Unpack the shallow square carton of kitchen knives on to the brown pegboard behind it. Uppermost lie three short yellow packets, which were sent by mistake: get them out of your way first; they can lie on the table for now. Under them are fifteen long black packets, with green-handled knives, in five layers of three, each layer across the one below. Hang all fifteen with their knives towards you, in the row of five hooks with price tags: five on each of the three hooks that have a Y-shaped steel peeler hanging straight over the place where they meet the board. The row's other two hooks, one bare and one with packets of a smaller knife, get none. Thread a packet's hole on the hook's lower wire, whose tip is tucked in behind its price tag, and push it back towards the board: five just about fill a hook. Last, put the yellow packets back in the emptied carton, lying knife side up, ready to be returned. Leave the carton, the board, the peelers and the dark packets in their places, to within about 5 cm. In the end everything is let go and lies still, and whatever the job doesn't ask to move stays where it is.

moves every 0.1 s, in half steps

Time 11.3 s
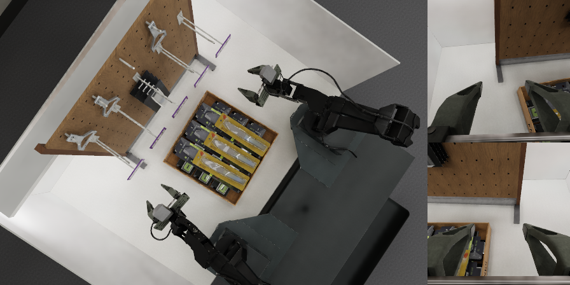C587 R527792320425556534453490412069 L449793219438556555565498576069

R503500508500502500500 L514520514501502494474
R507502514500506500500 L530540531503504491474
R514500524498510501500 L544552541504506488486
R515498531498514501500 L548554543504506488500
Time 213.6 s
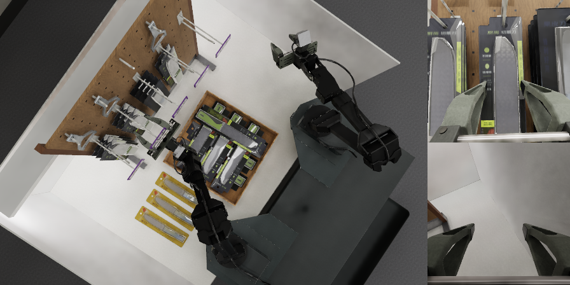C587 R561792356458556572411491456069 L439769278428452550557500582053

hold
L520500487
L537504476
L555512485494510506500
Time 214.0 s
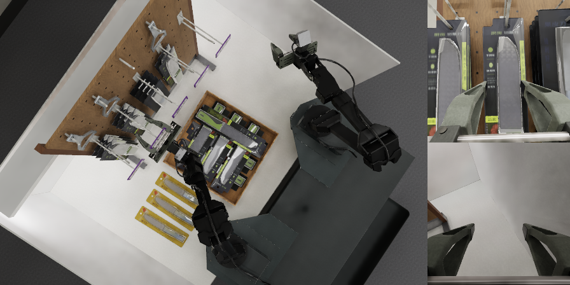C587 R561792356458556572411491456069 L441770275428451550557501582053

L569518502489520509500
L566524521483530514500
L564526532479536516500
L558530533477538515500
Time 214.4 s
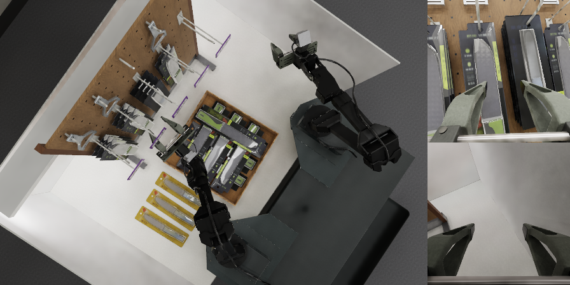C587 R561792356458556572411491456069 L453773280443452566570514570053

L553536532476538514500
L549540530476538514500
L548544528476540514500
L548550526474540512500
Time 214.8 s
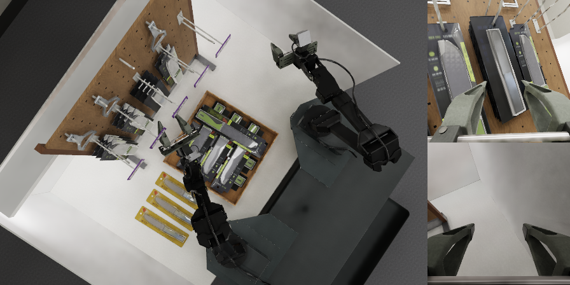C587 R561792356458556572411491456069 L462777285465456583582529549053

L549554523473540510500
L548556518472540512500
L548558514472540512500
L545558511473538510500
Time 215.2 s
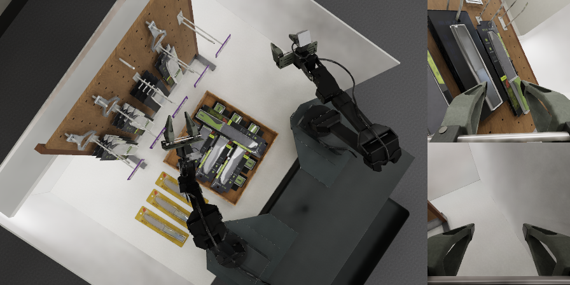C587 R561792356458556572411491456069 L470784288490467594588541523053

L546556508474538512500
L542550506474538512500
L541548504474538512500
L537548502476538514500
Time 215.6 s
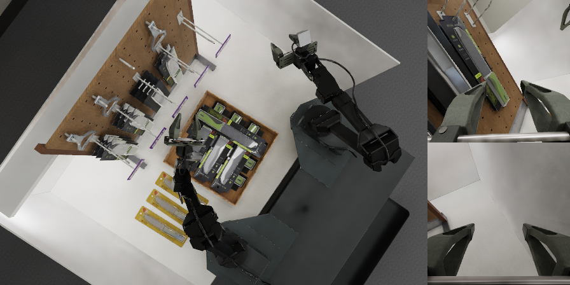C587 R561792356458556572411491456069 L478792289515482597587550496053

L535546498476538514500
L531546496477538515500
L530546495475536517500
L530544495475536517500
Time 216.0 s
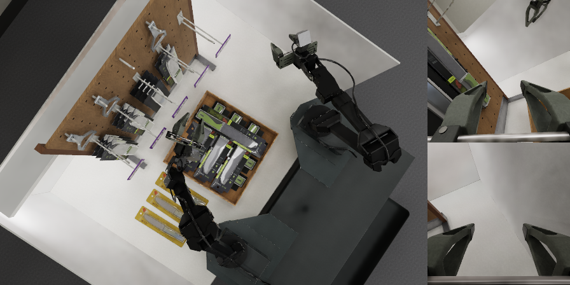C587 R561792356458556572411491456069 L484798288539498592577556469053

L530542495475536517500
L529542493476536518500
L529540493474534519500
L527540494474534519500
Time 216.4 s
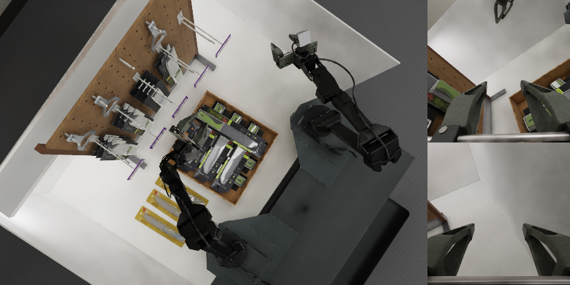C587 R561792356458556572411491456069 L489804287558516580560558445053

L530540495474534519500
L536540496476534518500
L543540496476536521500
L548538497476536521500
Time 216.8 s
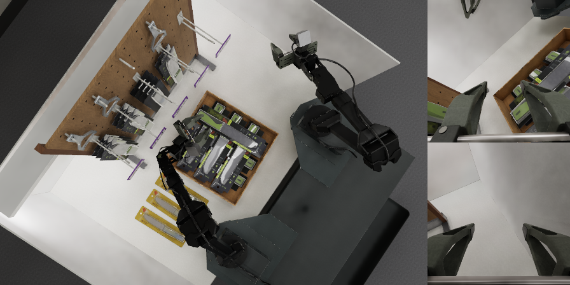C587 R561792356458556572411491456069 L494810285569535563540555426053

L548538497474536519500
L550538496474536519500
L552538495476536518500
L555540492476536521500
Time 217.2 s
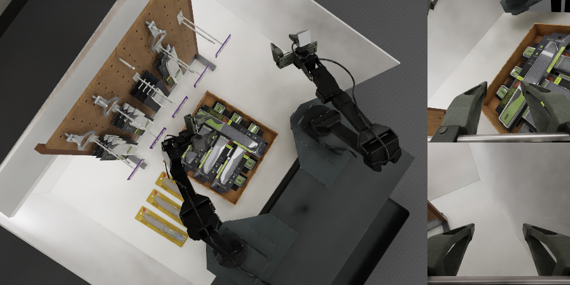C587 R561792356458556572411491456069 L501817284575552541516546413053

L555540492476536521500
L557540491476536521500
L556540490476534521500
L556540487477534523500
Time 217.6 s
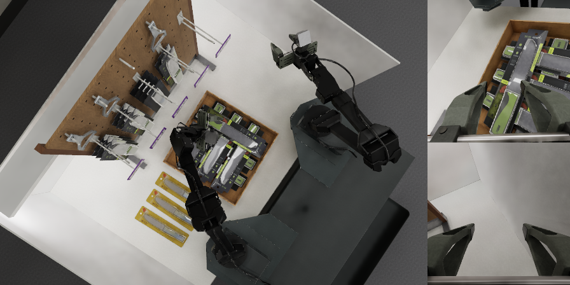C587 R561792356458556572411491456069 L509823281572567516491532406053

L558540486477534523500
L557542484478534524500
L557544481478534524500
L554544481479532523500
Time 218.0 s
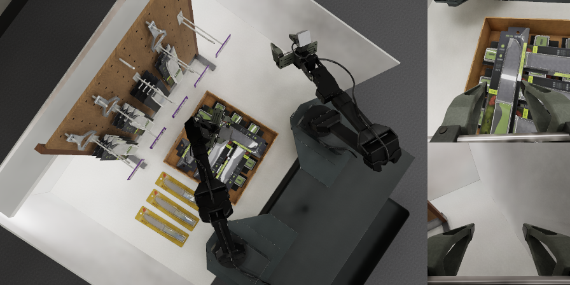C587 R561792356458556572411491456069 L518831278562578493468516407053

L548540482481528522500
L538534485485522517500
L529528490489516512500
L523526492493512507500
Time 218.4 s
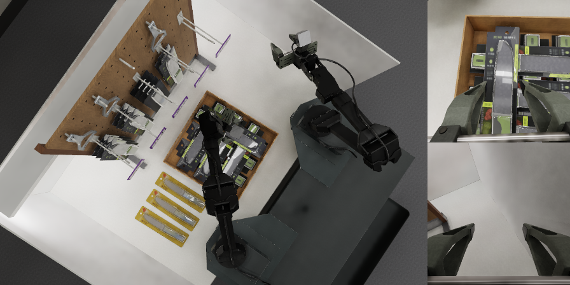C587 R561792356458556572411491456069 L523836275551583478455504411053

L521524491494510506500
L520520494496508505500
L519518497496508505500
L518516498495506503500
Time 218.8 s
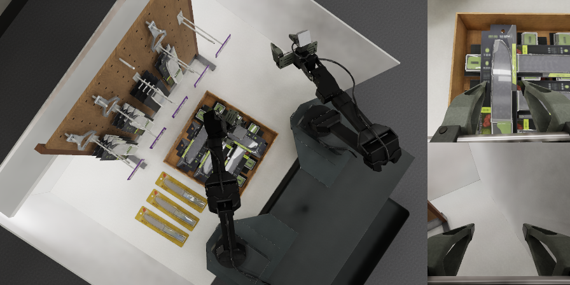C587 R561792356458556572411491456069 L524839274547584474451500413053

L519516497495506503500
L518516495495506503500
L515510497
L513506498
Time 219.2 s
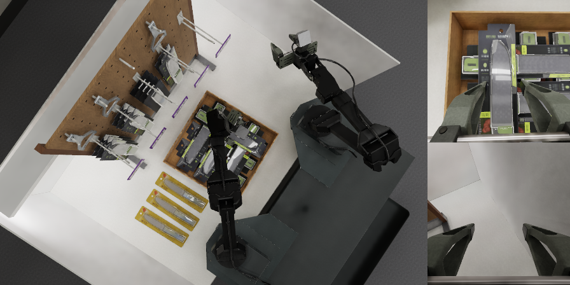C587 R561792356458556572411491456069 L525841273545585471449497414053

L513502501
L510500501
L512502499
L508500502
L508500502
L504498499
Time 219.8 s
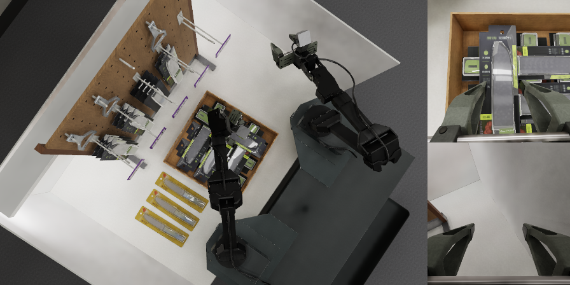C587 R561792356458556572411491456069 L527842274545584470449497414053

hold
hold
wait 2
L499516498
L501530497
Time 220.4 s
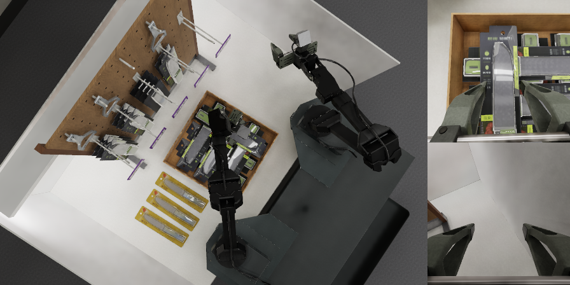C587 R561792356458556572411491456069 L527843274545585471449497414053

L502540496502500499500
L502542492
L503538493
L502532492
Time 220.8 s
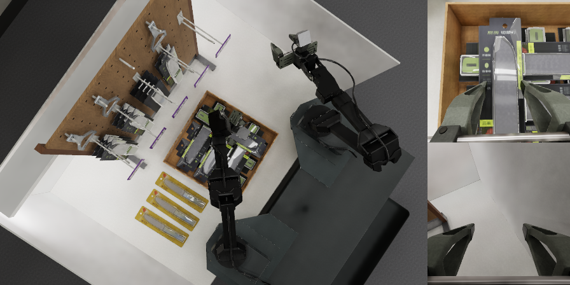C587 R561792356458556572411491456069 L527848274545585472449499414053

L500522493
L500512493
L500510493
L499510491
L499510491
L502510492
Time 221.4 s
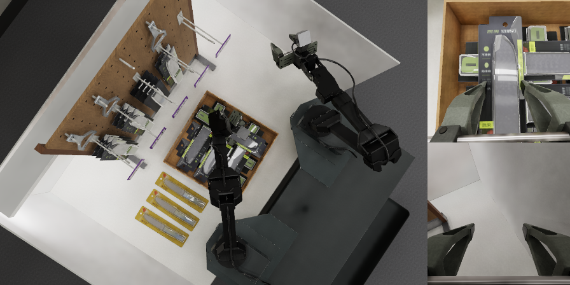C587 R561792356458556572411491456069 L527849274545585472449499414053

L500510493
L500510493
L500508493497502499460
L500508493497502499460
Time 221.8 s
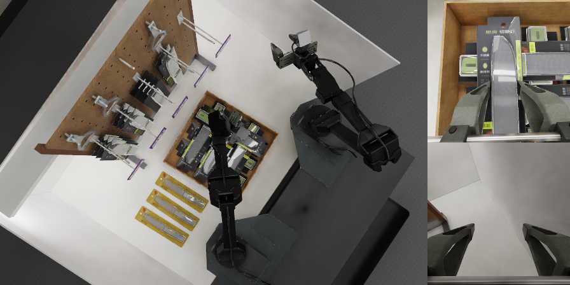C587 R561792356458556572411491456069 L528849274546584472449500414039

L498510494498500501460
L498510494498500501462
L498508494497500502462
L499508496498500501462
L498486494
L498466494
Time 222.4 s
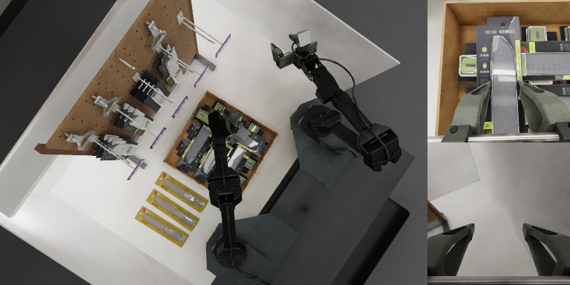C587 R561792356458556572411491456069 L528849273546584472449499414039

L498430497
L498398501
L498412508
L499442510506500501490
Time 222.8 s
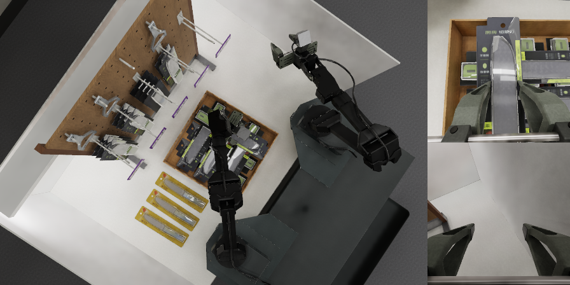C587 R561792356458556572411491456069 L528840271546583469449496414038

L499466510
L499470513507500503490
L499470513507500503490
L497470514508500502490
